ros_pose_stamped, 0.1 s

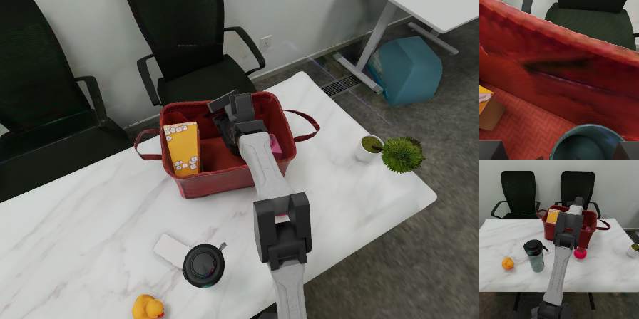R 499 -352 80, 67 -25 -70, -29 -96 6, 33. Camera 158 5 775, 33 -39 -86, -76 -65 0
pose: {position: {x: 0.4986, y: -0.3517, z: 0.0796}, orientation: {x: 0.913, y: -0.122, z: 0.379, w: 0.084}}
gripper: {position: 0.0333}

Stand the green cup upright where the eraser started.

pose: {position: {x: 0.5001, y: -0.3458, z: 0.0664}, orientation: {x: 0.918, y: -0.114, z: 0.372, w: 0.080}}
gripper: {position: 0.0331}
